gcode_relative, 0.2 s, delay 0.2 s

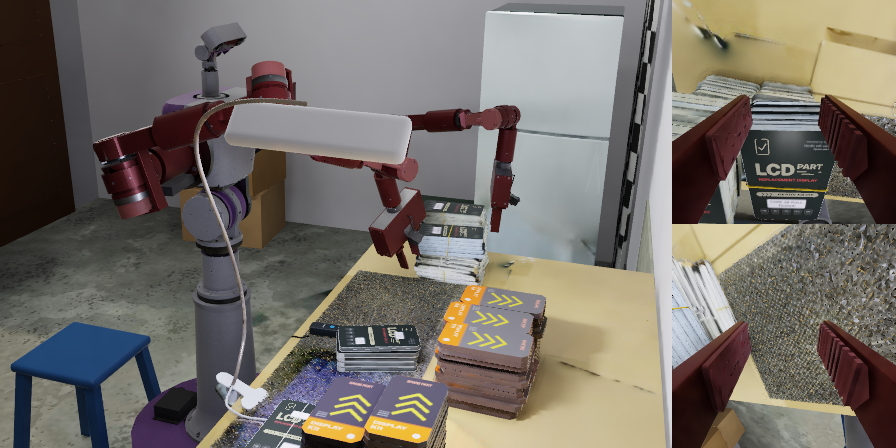R 515 37 136, 16 37 -91, -30 -86 -41, 44. L 687 274 164, -6 -1 -100, 17 -98 0, 45. Camera 949 -1674 865, -32 88 -34, 94 35 0

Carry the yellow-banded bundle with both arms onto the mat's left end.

T1 G91 G1 X-5.3 Y6.1 Z0.8 A0.1 B0.1 C0.0 S44.1
T2 G91 G1 X0.0 Y0.0 Z0.0 A0.0 B0.0 C0.0 S44.1
